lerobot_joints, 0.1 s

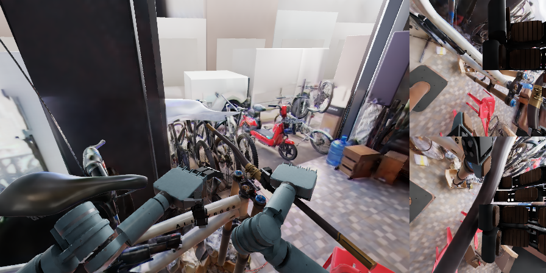R joints 124 -106 46 85 -83 -104 -127, 427 -395 1260, 7 -4 -100, -20 98 -6, 26, tips -71 -75 106, -77 -117 114, -49 -115 106, -14 -80 58, 5 -92 53. L joints -144 -95 -32 86 -2 -32 141, 424 -108 1280, -2 -14 -99, 89 -45 5, 142, tips -81 48 120, -116 207 90, -90 219 86, -12 82 60, 8 92 52. Torso joints 371. Base. Head -15 25. Camera 43 -13 1697, 87 -23 -44, -26 -96 -1
{"right_j1.pos": 124.5, "right_j2.pos": -106.1, "right_j3.pos": 46.4, "right_j4.pos": 84.6, "right_j5.pos": -82.6, "right_j6.pos": -104.4, "right_j7.pos": -126.7, "right_grip.pos": 18, "right_thumb_x.pos": -70.7, "right_thumb_y.pos": -75.4, "right_thumb_z.pos": 105.5, "right_index_x.pos": -76.7, "right_index_y.pos": -117.1, "right_index_z.pos": 113.8, "right_middle_x.pos": -48.8, "right_middle_y.pos": -115.4, "right_middle_z.pos": 106.1, "right_ring_x.pos": -14.1, "right_ring_y.pos": -80.1, "right_ring_z.pos": 57.9, "right_little_x.pos": 5.4, "right_little_y.pos": -91.9, "right_little_z.pos": 53.0, "left_j1.pos": -143.6, "left_j2.pos": -94.9, "left_j3.pos": -32.2, "left_j4.pos": 85.8, "left_j5.pos": -2.3, "left_j6.pos": -31.8, "left_j7.pos": 141.4, "left_grip.pos": 97, "left_thumb_x.pos": -80.9, "left_thumb_y.pos": 48.0, "left_thumb_z.pos": 120.5, "left_index_x.pos": -115.9, "left_index_y.pos": 206.7, "left_index_z.pos": 90.5, "left_middle_x.pos": -90.5, "left_middle_y.pos": 218.9, "left_middle_z.pos": 86.0, "left_ring_x.pos": -12.0, "left_ring_y.pos": 81.7, "left_ring_z.pos": 59.7, "left_little_x.pos": 8.2, "left_little_y.pos": 91.5, "left_little_z.pos": 52.3, "t1.pos": 371.2, "forward.pos": 0.0, "left.pos": 0.0, "turn_left.pos": 0.0, "pan.pos": -15.0, "tilt.pos": 25.1}

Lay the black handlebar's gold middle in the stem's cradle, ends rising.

{"right_j1.pos": 124.1, "right_j2.pos": -106.1, "right_j3.pos": 46.6, "right_j4.pos": 82.7, "right_j5.pos": -83.1, "right_j6.pos": -105.0, "right_j7.pos": -124.6, "right_grip.pos": 0, "right_thumb_x.pos": -70.7, "right_thumb_y.pos": -75.4, "right_thumb_z.pos": 105.5, "right_index_x.pos": -76.7, "right_index_y.pos": -117.3, "right_index_z.pos": 113.9, "right_middle_x.pos": -49.2, "right_middle_y.pos": -116.3, "right_middle_z.pos": 106.6, "right_ring_x.pos": -14.1, "right_ring_y.pos": -80.4, "right_ring_z.pos": 58.8, "right_little_x.pos": 5.4, "right_little_y.pos": -91.8, "right_little_z.pos": 52.8, "left_j1.pos": -143.6, "left_j2.pos": -94.9, "left_j3.pos": -32.2, "left_j4.pos": 85.8, "left_j5.pos": -2.3, "left_j6.pos": -31.8, "left_j7.pos": 141.4, "left_grip.pos": 98, "left_thumb_x.pos": -80.8, "left_thumb_y.pos": 48.1, "left_thumb_z.pos": 120.4, "left_index_x.pos": -115.8, "left_index_y.pos": 206.6, "left_index_z.pos": 90.6, "left_middle_x.pos": -90.3, "left_middle_y.pos": 218.7, "left_middle_z.pos": 86.3, "left_ring_x.pos": -12.0, "left_ring_y.pos": 81.8, "left_ring_z.pos": 59.9, "left_little_x.pos": 8.2, "left_little_y.pos": 91.6, "left_little_z.pos": 52.5, "t1.pos": 371.2, "forward.pos": 0.0, "left.pos": 0.0, "turn_left.pos": 0.0, "pan.pos": -15.0, "tilt.pos": 25.2}
